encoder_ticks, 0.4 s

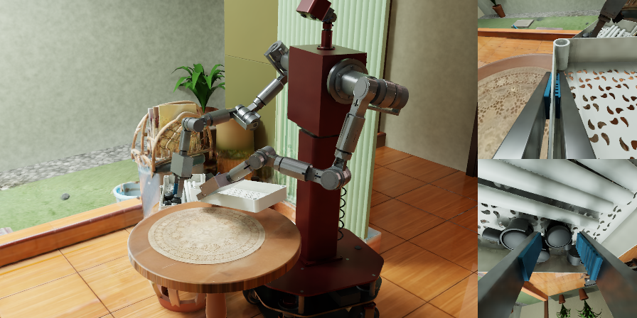R joints 139 -91 63 40 26 -71 12, 509 -299 -39, 22 17 -96, -10 98 15, 44. L joints -106 -92 143 -85 -13 43 9, 489 9 73, 46 -64 -62, -85 -52 -9, 4. Camera 950 1678 847, -32 -88 -34, -94 34 0
3632,1016,2764,2505,2340,1238,2185,44,845,1006,3673,1085,1898,2542,2150,4

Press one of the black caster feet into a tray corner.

3638,1007,2763,2451,2344,1280,2167,37,845,1006,3673,1085,1898,2542,2150,0
